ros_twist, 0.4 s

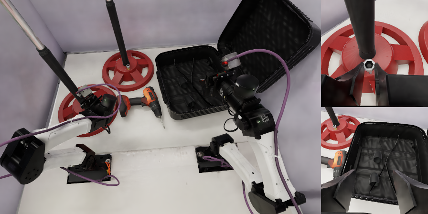R 212 -244 331, 94 27 -20, 28 -96 0, 67. L 267 304 127, 72 66 -21, 68 -74 0, 18. Camera -200 -33 870, 49 -2 -87, -7 -100 -2

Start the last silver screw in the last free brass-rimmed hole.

right_twist: {linear: {x: 0.000, y: 0.000, z: 0.000}, angular: {x: 0.00, y: 0.00, z: 0.00}}
right_gripper: {position: 0.068}
left_twist: {linear: {x: 0.013, y: 0.021, z: -0.013}, angular: {x: 0.04, y: -0.02, z: 0.01}}
left_gripper: {position: 0.000}
